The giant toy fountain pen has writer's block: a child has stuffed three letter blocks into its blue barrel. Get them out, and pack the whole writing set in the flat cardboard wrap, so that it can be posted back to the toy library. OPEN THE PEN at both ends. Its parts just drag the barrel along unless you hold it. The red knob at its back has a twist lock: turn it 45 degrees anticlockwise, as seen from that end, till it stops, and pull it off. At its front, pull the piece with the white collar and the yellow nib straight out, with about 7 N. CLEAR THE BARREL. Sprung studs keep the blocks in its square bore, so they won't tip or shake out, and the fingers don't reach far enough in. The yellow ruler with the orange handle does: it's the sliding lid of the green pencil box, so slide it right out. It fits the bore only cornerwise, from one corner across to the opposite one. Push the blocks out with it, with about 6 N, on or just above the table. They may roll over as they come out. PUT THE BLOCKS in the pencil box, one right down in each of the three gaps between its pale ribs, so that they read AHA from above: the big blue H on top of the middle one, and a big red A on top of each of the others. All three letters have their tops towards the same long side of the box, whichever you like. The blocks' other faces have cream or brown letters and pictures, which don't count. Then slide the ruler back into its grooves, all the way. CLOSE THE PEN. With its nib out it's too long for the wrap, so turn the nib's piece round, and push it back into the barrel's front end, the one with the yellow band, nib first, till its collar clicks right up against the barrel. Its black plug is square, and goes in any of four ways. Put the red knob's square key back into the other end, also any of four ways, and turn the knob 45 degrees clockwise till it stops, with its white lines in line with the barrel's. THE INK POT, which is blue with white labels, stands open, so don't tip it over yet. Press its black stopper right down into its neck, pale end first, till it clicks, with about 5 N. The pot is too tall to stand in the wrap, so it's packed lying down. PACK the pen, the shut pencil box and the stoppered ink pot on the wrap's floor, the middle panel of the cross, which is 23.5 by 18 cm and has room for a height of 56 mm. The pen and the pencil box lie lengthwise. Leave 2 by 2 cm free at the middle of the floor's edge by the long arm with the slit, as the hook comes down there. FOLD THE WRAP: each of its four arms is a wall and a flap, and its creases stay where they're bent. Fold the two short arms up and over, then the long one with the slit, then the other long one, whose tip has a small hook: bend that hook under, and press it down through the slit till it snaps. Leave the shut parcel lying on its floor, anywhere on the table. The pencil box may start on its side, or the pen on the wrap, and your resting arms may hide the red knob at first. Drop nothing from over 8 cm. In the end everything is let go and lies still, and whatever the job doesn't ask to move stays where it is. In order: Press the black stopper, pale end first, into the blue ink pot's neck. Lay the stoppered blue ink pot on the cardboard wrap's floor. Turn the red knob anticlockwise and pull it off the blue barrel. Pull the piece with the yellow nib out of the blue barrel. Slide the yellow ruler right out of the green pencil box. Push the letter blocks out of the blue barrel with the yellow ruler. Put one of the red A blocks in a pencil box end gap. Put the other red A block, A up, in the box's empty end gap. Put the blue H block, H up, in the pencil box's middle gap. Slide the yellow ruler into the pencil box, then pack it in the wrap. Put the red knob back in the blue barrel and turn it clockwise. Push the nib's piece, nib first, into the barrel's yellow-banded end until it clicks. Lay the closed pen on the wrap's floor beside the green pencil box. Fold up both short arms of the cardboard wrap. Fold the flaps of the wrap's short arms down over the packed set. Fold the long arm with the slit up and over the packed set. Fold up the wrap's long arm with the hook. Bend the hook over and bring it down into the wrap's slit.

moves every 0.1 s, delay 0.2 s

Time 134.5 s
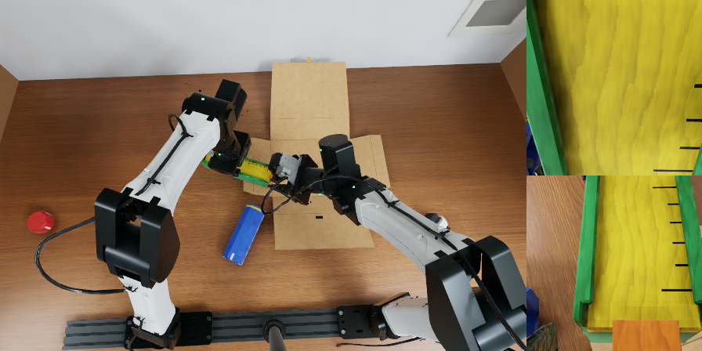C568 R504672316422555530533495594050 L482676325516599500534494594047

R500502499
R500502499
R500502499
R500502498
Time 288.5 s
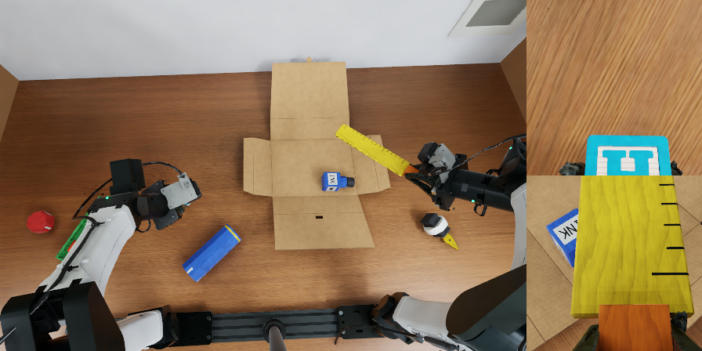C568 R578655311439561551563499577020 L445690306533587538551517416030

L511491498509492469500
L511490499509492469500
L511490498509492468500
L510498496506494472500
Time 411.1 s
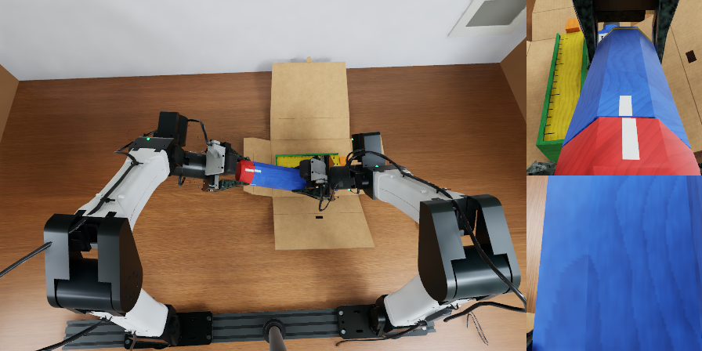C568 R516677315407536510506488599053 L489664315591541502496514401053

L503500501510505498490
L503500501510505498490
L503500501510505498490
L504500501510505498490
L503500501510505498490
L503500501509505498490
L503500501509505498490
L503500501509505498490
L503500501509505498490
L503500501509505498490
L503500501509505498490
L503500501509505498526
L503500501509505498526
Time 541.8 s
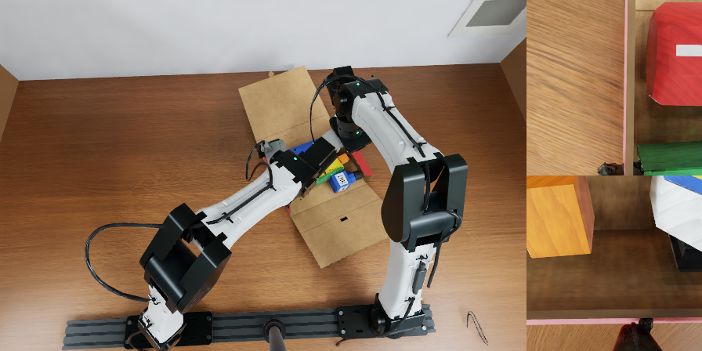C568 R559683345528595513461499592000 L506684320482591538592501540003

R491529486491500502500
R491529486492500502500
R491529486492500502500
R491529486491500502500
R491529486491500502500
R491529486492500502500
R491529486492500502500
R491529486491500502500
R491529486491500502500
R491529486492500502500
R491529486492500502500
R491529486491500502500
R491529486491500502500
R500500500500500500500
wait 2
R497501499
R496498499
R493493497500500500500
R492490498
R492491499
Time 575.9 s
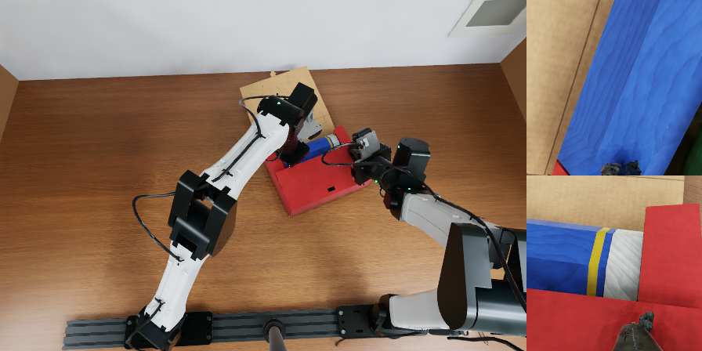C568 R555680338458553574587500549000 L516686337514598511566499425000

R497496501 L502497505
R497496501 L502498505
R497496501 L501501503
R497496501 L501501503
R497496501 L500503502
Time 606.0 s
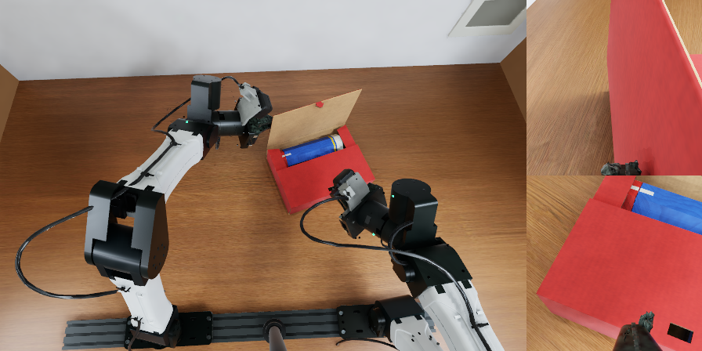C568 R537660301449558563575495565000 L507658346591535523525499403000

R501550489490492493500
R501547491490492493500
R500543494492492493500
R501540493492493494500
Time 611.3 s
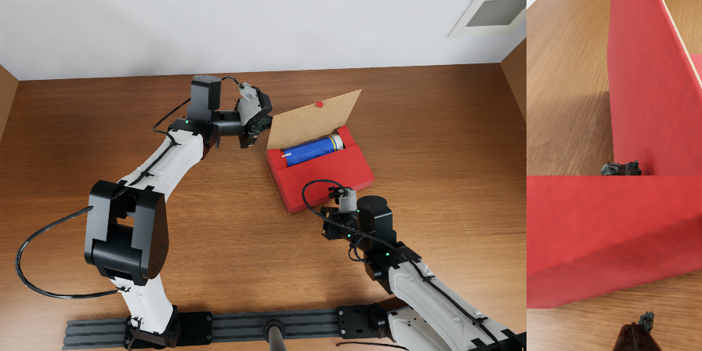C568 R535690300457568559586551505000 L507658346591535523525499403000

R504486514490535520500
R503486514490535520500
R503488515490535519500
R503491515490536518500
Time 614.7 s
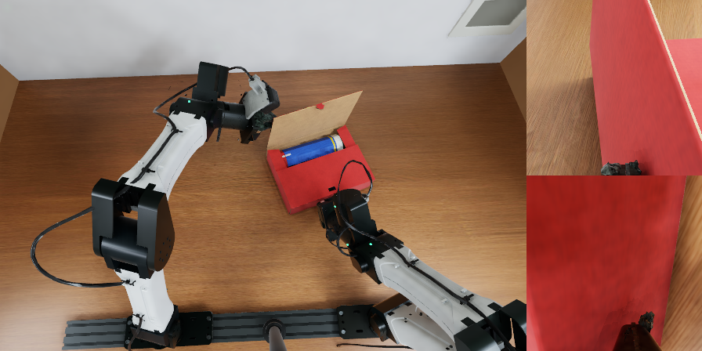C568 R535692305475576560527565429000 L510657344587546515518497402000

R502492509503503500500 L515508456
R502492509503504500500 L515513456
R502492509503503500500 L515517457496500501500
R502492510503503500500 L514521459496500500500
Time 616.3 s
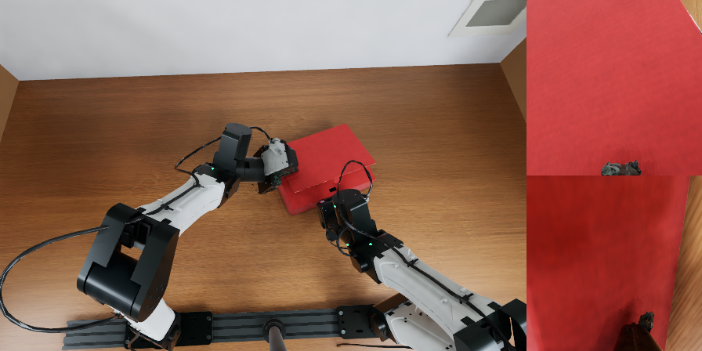C568 R535692305476576560526565429000 L519673320588545517517504402000

R502492509503503499500 L502526484494500503500
R502492509503503499500 L501525485494500503500
R502492509503503499500 L500524486493500503500
R502492509503503500500 L500522486493500503500
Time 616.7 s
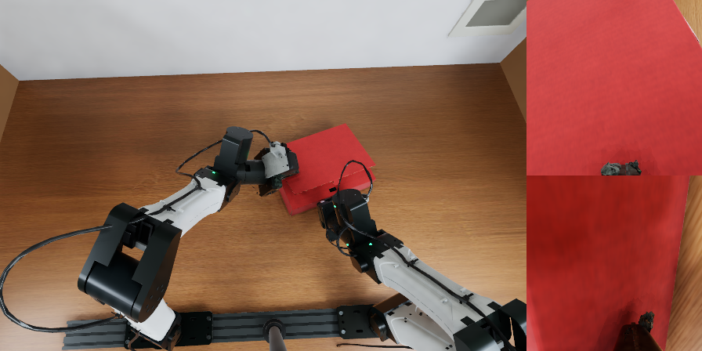C568 R535692305476576560526565429000 L520674320588544517517505402000

R501492509503502500500 L500522487493500503500
R500493508503502500500 L500522487493500503500
R501493508503502500500 L500522486494500503500
R500493508503502500500 L500521487494500503500
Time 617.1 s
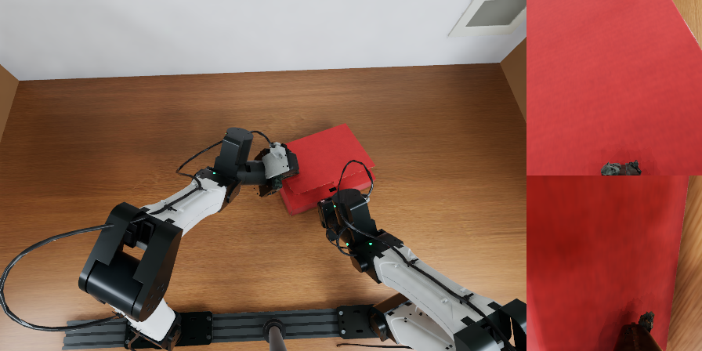C568 R536692305477576560526565428000 L520674319588544517517504402000

R500493508503501500500 L500520487494500503500
R500493508503501500500 L499520487494500504500
R500493508503501500500 L499520487494500504500
R500493508503501500500 L500520487494500503500
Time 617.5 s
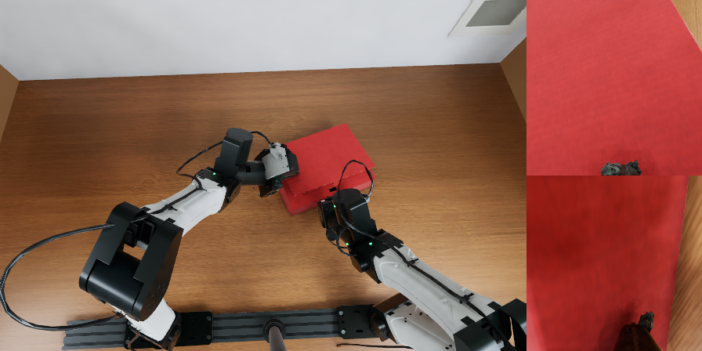C568 R536692305477576560526565428000 L520674319588544517517505402000

R500493508503501500500 L500520487494500503500
R500493507503501500500 L499520487494500503500
R500494506503501500500 L499520487494500503500
R500494506503501500500 L499520487494500504500
R500494506503501500500 L499520487494500503500
R500494506503501500500 L499520488494500503500
R500494506503501500500 L499520487494500503500
R500494506 L499520487494500503500
R500495505 L499519488494500503500
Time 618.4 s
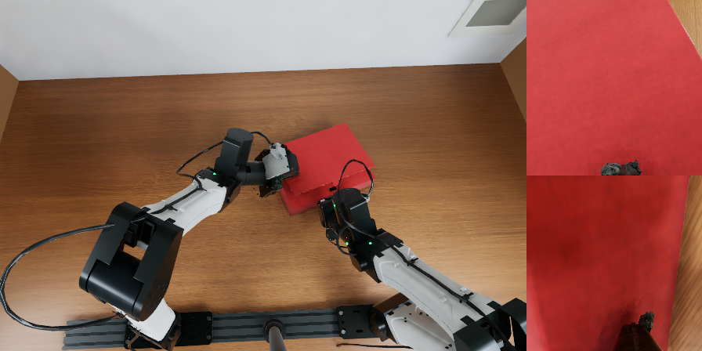C568 R536692306477576561526565429000 L520675319588544517517504402000

R499496503 L499519488494500503500
R499498501 L499519488494500503500
L499518488494500503500
L499518488494500503500
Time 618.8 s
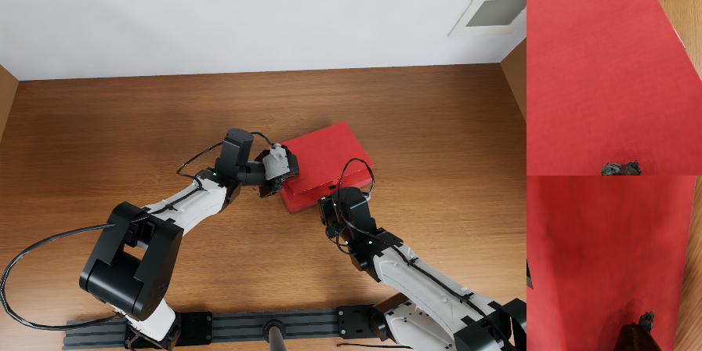C568 R536691307478575563525566429000 L520675319588544517517504402000

L499518488494500503500
L499518488494500503500
L499518488494500503500
L499517490495500503500
L499513494496500502500
L499507497
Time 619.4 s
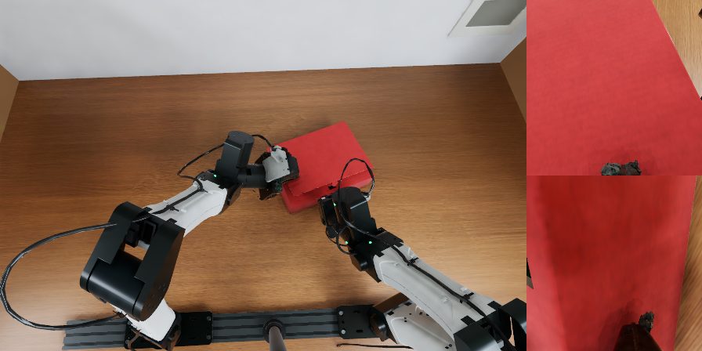C568 R536691307478575563525566430000 L520678317588546515516501401000

L499504498
L499504499
L499504499
L499504499
L499504499
L499504499
L499504499
L499503499
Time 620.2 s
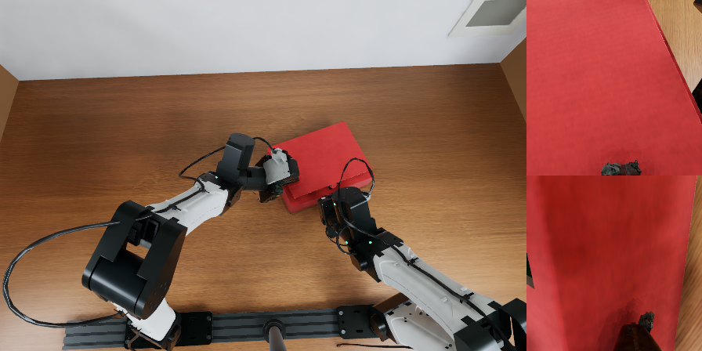C568 R536691307478575563525566430000 L520679316587546514516500401000

L499502499
L499502499
L499502499
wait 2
L499503500
L499505500
L500506501
L500506501
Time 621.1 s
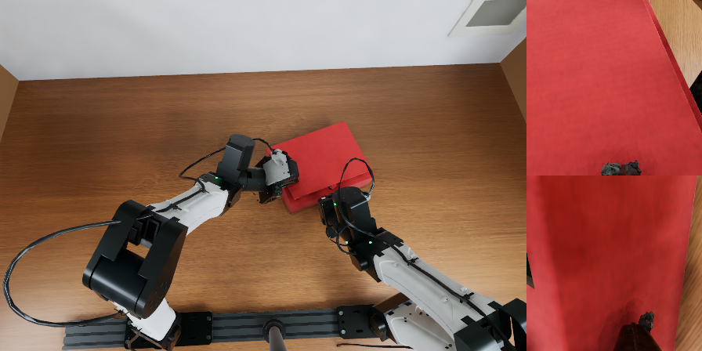C568 R536690307478575563525567430000 L520680316587547514516499401000

L500506501
L499506501
L499506501
L499506501
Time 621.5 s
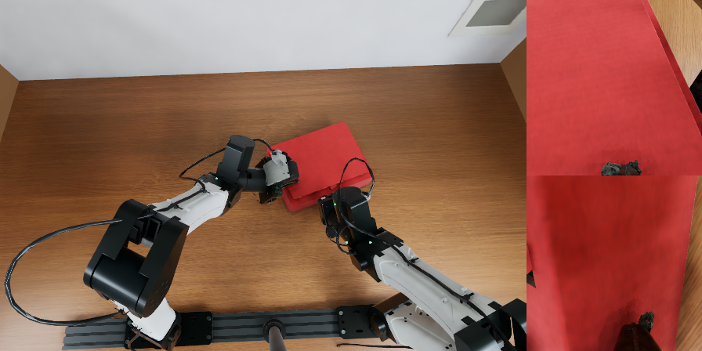C568 R536690307478575563525567430000 L520680316588546514516499401000

L499506501
L499506501
L499506501
L499506500
L498505500
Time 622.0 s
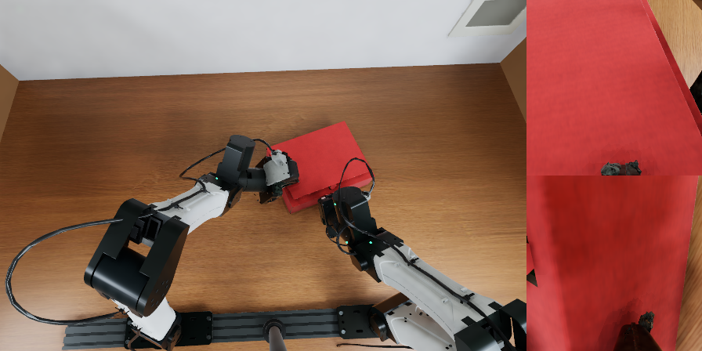C568 R536690307478575563525567430000 L520680316588546514516500401000

L498506500
L498505500
L498505500
L498505500
R501500498 L498506500
R501500496 L498505500
R502500494 L498505500
R503502492 L498505500
R503504492 L498505500
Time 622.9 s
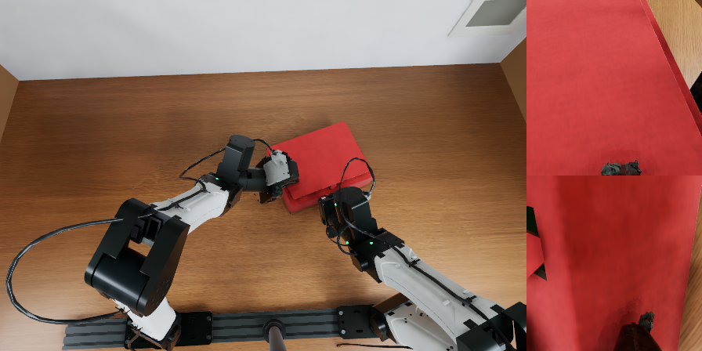C568 R536689307477574564525568431000 L520680316588546514516500401000

R503507492 L498505500
R503510492497500499500 L498505500
R503510492497500499500 L499505500
R503510492497500499500 L499505499
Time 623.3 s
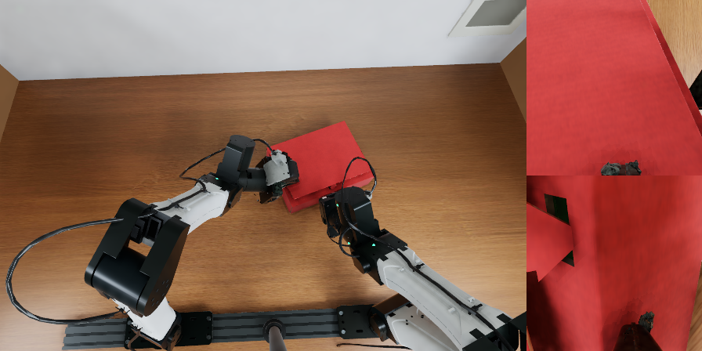C568 R536687307477573565524569432000 L520680316588546514516500401000

R503510492497500499500 L499505499
R504511492497500499500 L499505499
R504510492497500499500 L499504500
R504510492497500499500 L499505499
R504510492497501499500 L499505500
R504511492497501498500 L499505499
R504511492497501498500 L499504499
R504511492497500499500 L499505499
R508505492496501499500 L499505499
R511500492496501499500 L499505500
R512492494497501499500 L499505499
R510487499 L499504500
R510488504 L499504500
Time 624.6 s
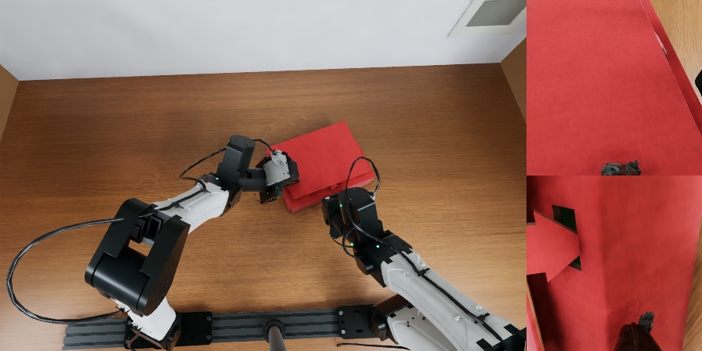C568 R538686306477573564523568431000 L520680316588546514516500401000

R512494505 L499504500
R513505502496499498500 L499504499
R512511499494498497500 L499504500
R508512499494498498500 L499504500
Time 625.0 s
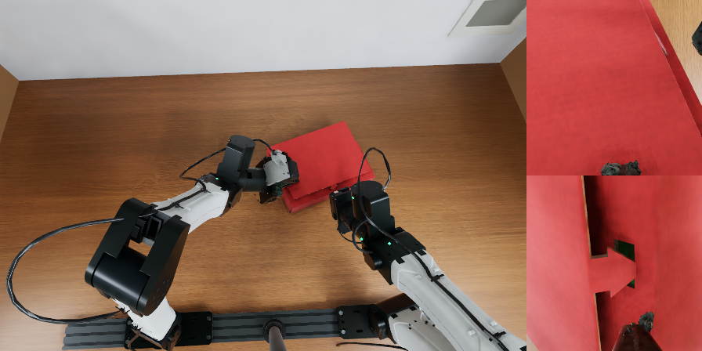C568 R542681309478572566522569431000 L520680316588546514516500401000

R507512499494498498500 L499504500
R507511498494498498500 L499504500
R508509499495499498500 L499504500
R506509498495499499500 L499504500
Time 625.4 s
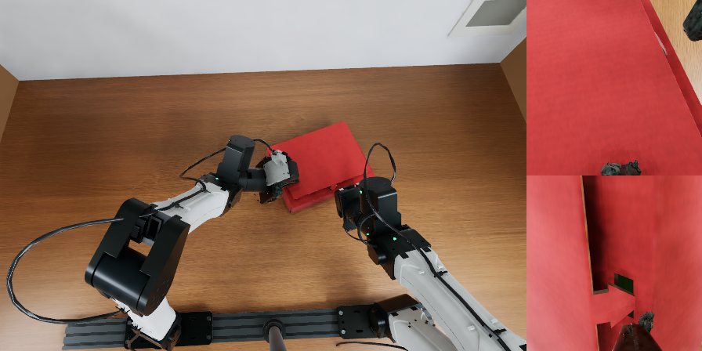C568 R545681310478573565523569431000 L520680316588546514516500401000

R502508495496499499500 L499504500
R500507493497499499500 L499504500
R500507493497499499500 L499504500
R500508493497499499500 L499504500
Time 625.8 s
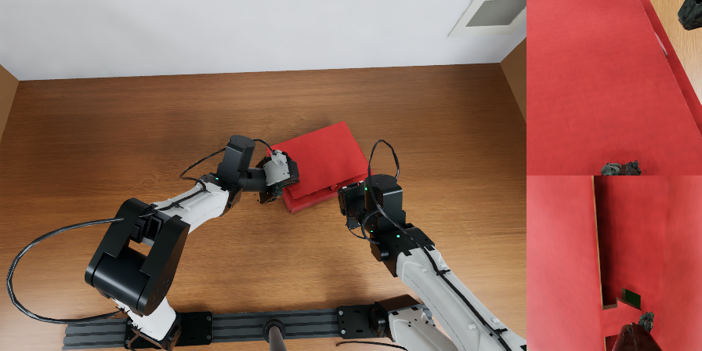C568 R546680311478572565523569431000 L520680316588546514516500401000

R500510492496499499500 L499504500
R500511492495499499500 L499504500
R500511492495500499500 L499504499
R500512492495500499500 L499504500
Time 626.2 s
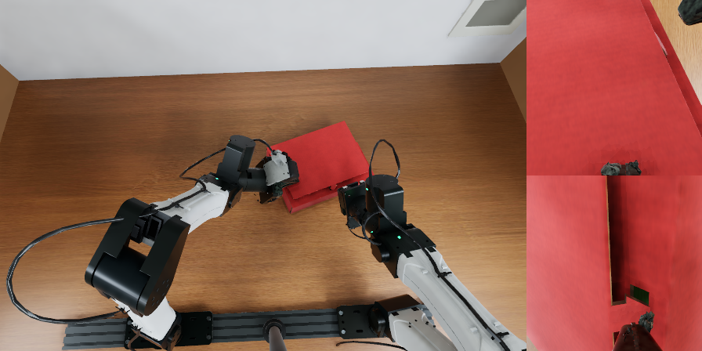C568 R546679311478572566523570432000 L520680316588546514516500401000

R501511492495500499500 L499504499
R501511493495500499500 L499504500
R501512492495500499500 L499504500
R500511493495500499500 L499504500
R501511493495500499500 L499504500
R501511493495500499500 L499504500
R501511493495500499500 L499504499
R500514491494500498500 L499504500
R500516489494499498500 L499504500
R501516491494500498500 L499504500
R500515491494500499500 L499504500
R500515491494500499500 L499504500
R500515491494500499500 L499504500
R500515491495500499500 L499504500
R500512493496500499500 L499504500
R500508496497500499500 L499504499
R500508496 L499504499
R501508496 L499504500
R501508496 L499504500
R500508496 L499504500
R500508496 L499504500
R500507496 L499504500
R500507496 L499504500
R500507496 L499504500
R500507496 L499504500
R500507496 L499504499
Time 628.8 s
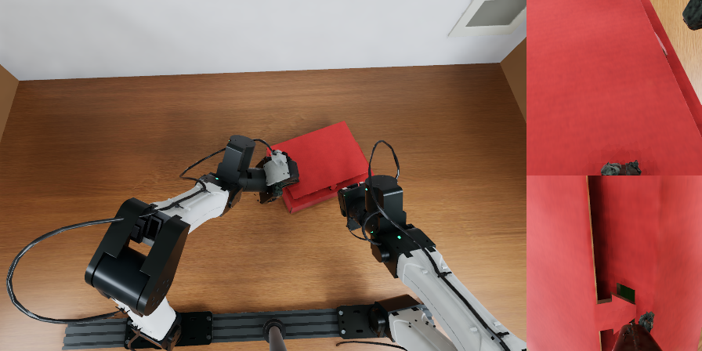C568 R546681310478573564524568431000 L520680316588546514516500401000

R500507497 L499504500
R500506497 L499504500
R500506497 L499504500
R500506497 L499504500
R500506497 L499504500
R501506497 L499504500
R500506497 L499504500
R500506497 L499504499
R501506497 L499504499
R500506497 L499504499
R501509496 L499504500
R500512494497500499500 L499504499
R500513494497500499500 L499504499
R501513494497500499500 L499504500
R501512494497501499500 L499504500
R501512493496500499500 L499504499
R502512493497501499500 L499504500
R502508495 L499504499
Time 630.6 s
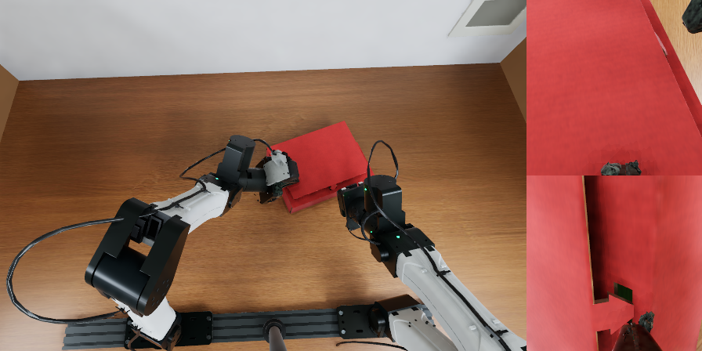C568 R546681310478574564524568431000 L520680316588546514516500401000

R502505496498501500500 L499504499
R502505496 L499504500
R502505497 L499504499
R502505497 L499504499
R502505496 L499504500
R502505496 L499504500
R502505497 L499504499
R501505497 L499504499
R501505496 L499504500
R502505497 L499504500
R502505497 L499504499
R502505497 L499504499
R502505496 L499504500
R502505496 L499504500
R500506498 L499504500
R499507500 L499504499
R499508501 L499504500
R499508503 L499504500
R498507503 L499504499
R498506504 L499504499
R498504503 L499504500
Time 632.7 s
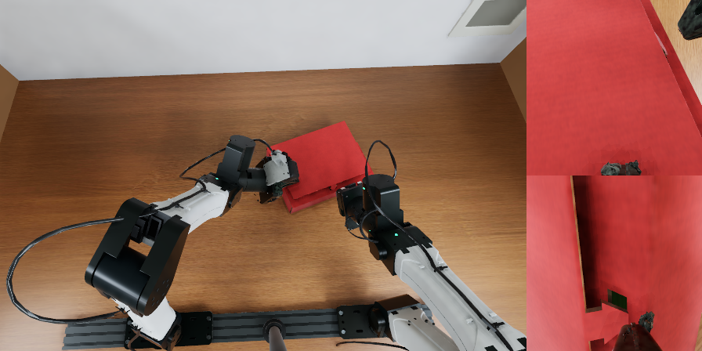C568 R546682311478574563524567430000 L520680316588546514516500401000

R499503502 L499504499
R499501502 L499504500
L499504499
L499504499
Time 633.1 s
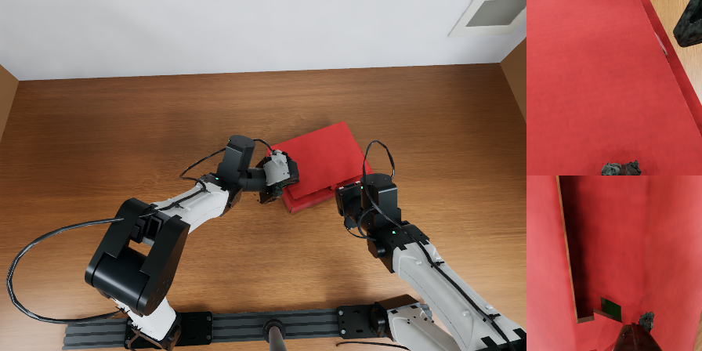C568 R545683311478575563525567430000 L520680316588546514516500401000

L499504500
L499504499
L499504500
L499504500
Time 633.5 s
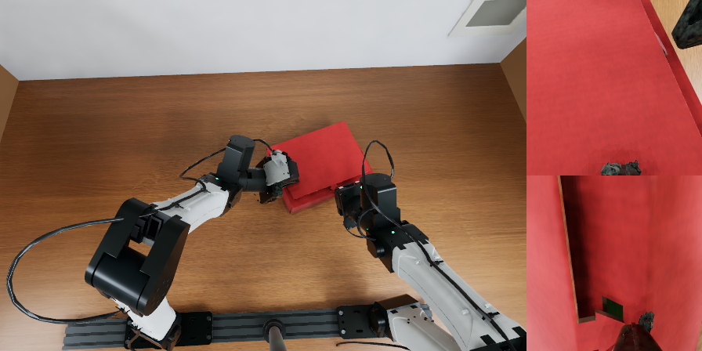C568 R545684311477575563524567429000 L520680316588546514516500401000

L499504500
L499504499
L499504499
L499504499
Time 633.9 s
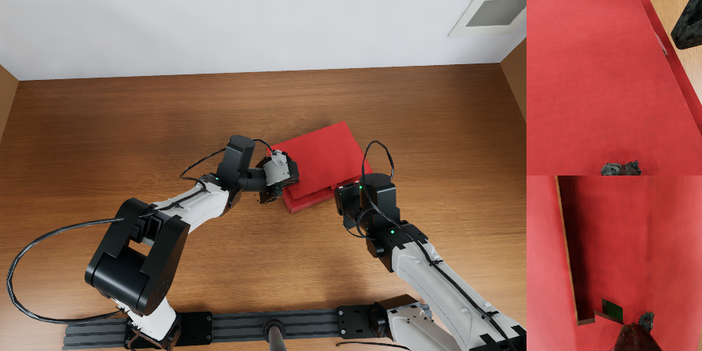C568 R545684311478575563524567429000 L520680316588546514516500401000

R500499501 L499504499
R499498503 L499504500
R499497504 L499504500
R498495506 L499504500
R498492507 L499504499
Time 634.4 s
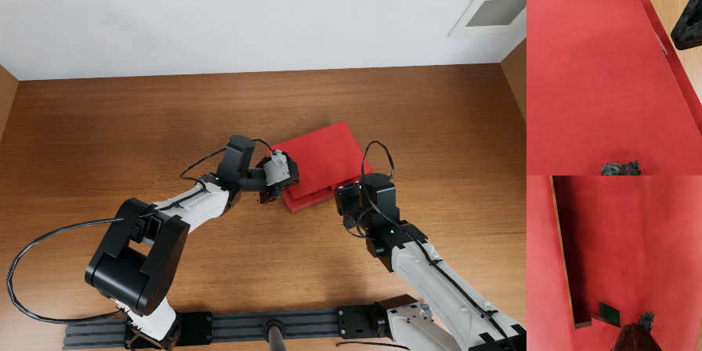C568 R545684311478575562524566429000 L520680316588546514516500401000

R497491508 L499504499
R497492508 L499504499
R498492508 L499504500
R499494506 L499504499
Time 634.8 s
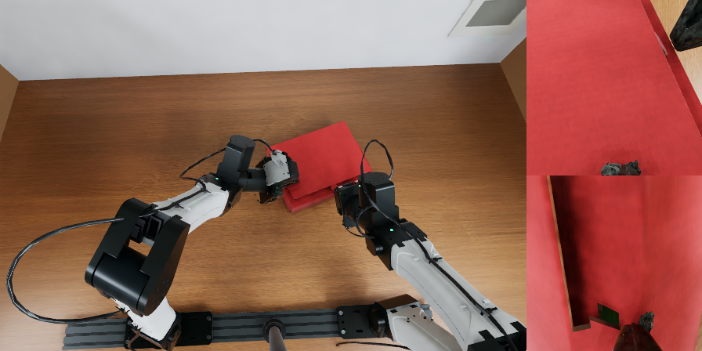C568 R545684312479576562524565428000 L520680316588546514516500401000

R499494504 L499504499
R499495504 L499504499
R499495504 L499504500
R499495504 L499504499
R499495504 L499504500
R499495504 L499504499
R499495504 L499504499
R499495503 L499504499
R500497502 L499504499
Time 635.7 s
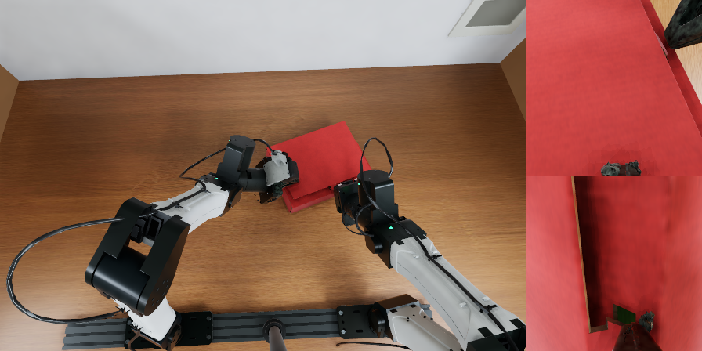C568 R545683313478575562524566429000 L520680316588546514516500401000

L499504499
L499504500
L499504500
L498507499498499502500
L498510498497498503500
L498512498497498504500
L497514498496498504500
L497514498497498504500
L497513498497498504500
R501499497 L497513498497498504500
R501499495 L497513498497498504500
R502499492 L497513498497498504500
R503498490 L497514498497498504500
R503500488 L497513498497498504500
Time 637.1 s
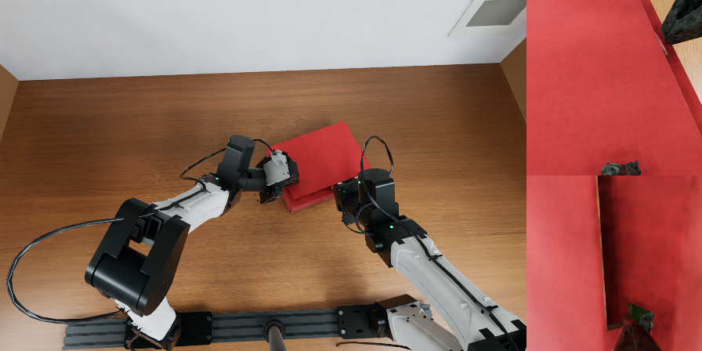C568 R544682313478574563524567430000 L520680316588546514516500401000

R504503486 L497513498497498504500
R504507487 L497514498497498504500
R503510488 L497513498497498504500
R503513488497499499500 L497513498497498504500
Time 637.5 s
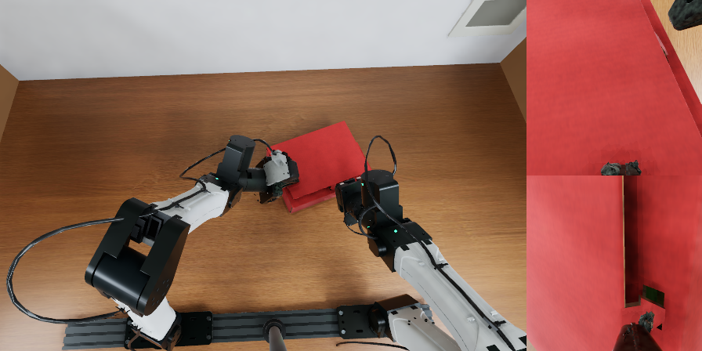C568 R545679312478572565523569432000 L520680316588546514516500401000

R503513488496499499500 L497514498497498504500
R503513488496499499500 L497513498497498504500
R503512489497499499500 L497513498497498504500
R503512489497499499500 L497514498497498504500
R503512489497499499500 L497513498497498504500
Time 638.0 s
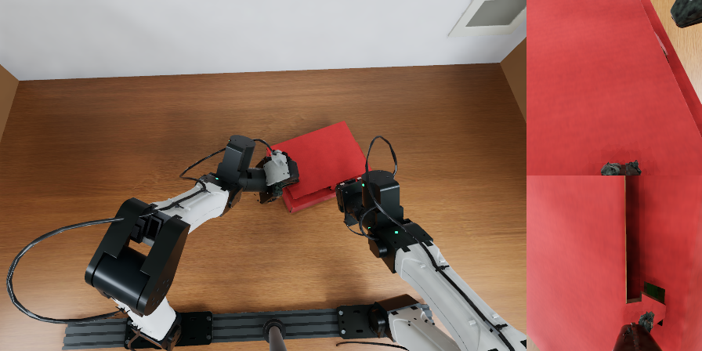C568 R545679312478573565524569431000 L520680316588546514516500401000

R503512489497499499500 L497514498497498504500
R503512489497499499500 L497513498497498504500
R503512489497499499500 L497513498497498504500
R503509492 L497513498497498504500
R501505495 L497513498497498504500
R500503497 L497513498497498504500
R500502497 L497513498497498504500
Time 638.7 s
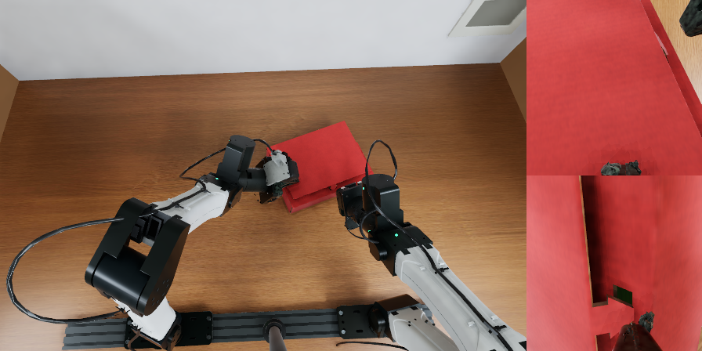C568 R546681310479574564524567430000 L520680316588546514516500401000

R500502497 L497513498497498504500
R500502498 L497513498497498504500
R500503498 L497514498497498504500
R500503498 L497513498497498504500
R500503498 L497513498497498504500
R500503498 L497513498497498504500
R500503498 L497513498497498504500
R500503498 L497514498497498504500
R500502498 L497513498497498504500
L497513498497498504500
L497514498497498504500
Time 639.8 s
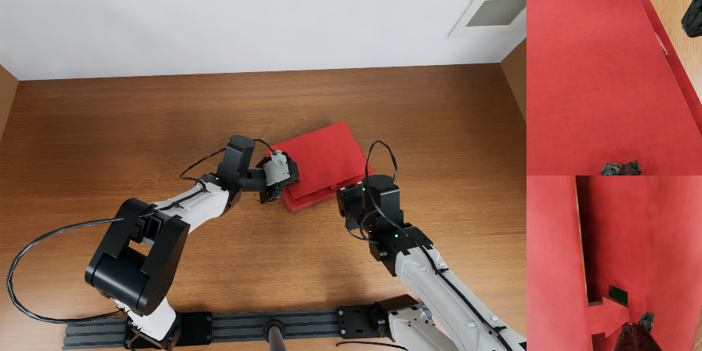C568 R546681310478574563525567430000 L520680316588546514516500401000

R500501499493500498500 L497513498497498504500
R500501499487500496500 L497513498497498504500
R499494506485500494500 L497513498497498504500
R496485515488500494500 L497513498497498504500
R496485515488500494500 L497513498497498504500
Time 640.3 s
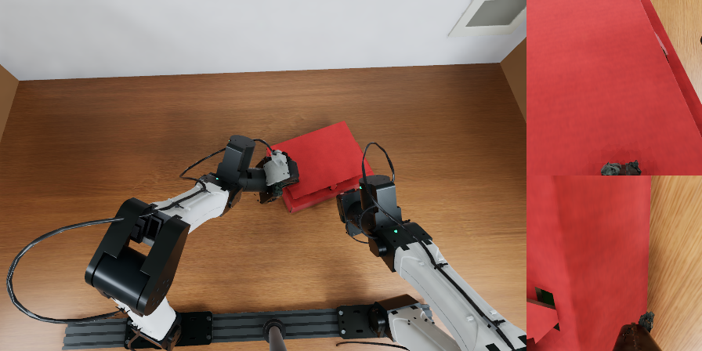C568 R547686305482585549527552419000 L520680316588546514516500401000

R498488514488500493500 L497513498497498504500
R497490514491500493500 L497513498497498504500
R497491515494500494500 L497513498497498504500
R497493515498500496500 L497513498497498504500
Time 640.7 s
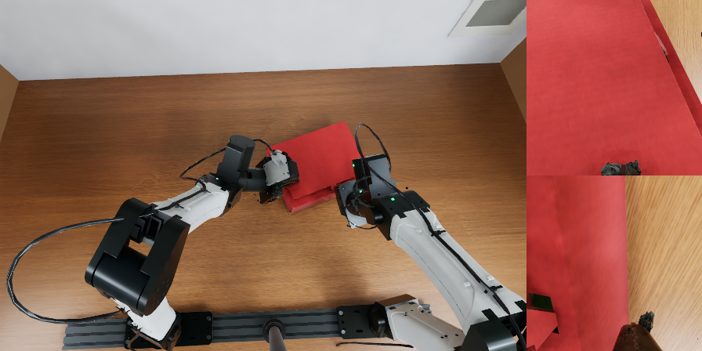C568 R547684306487594531530533411000 L520680316588546514516500401000

R497495516501500497500 L497513498497498504500
R497495514503500497500 L497513498497498504500
R497494512503500498500 L497513498497498504500
R497493512503500498500 L497513498497498504500
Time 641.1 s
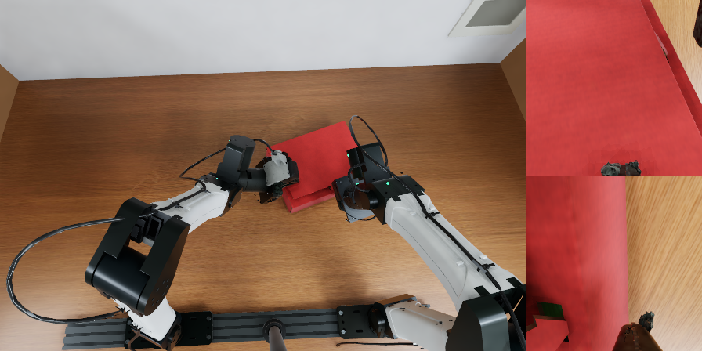C568 R546685307488596526531528409000 L520680316588546514516500401000

R497493512503500498500 L497513498497498504500
R497493512503500498500 L497513498497498504500
R497492512504500498500 L497513498497498504500
R497492512504500498500 L497513498497498504500
R497492512504500498500 L497513498497498504500
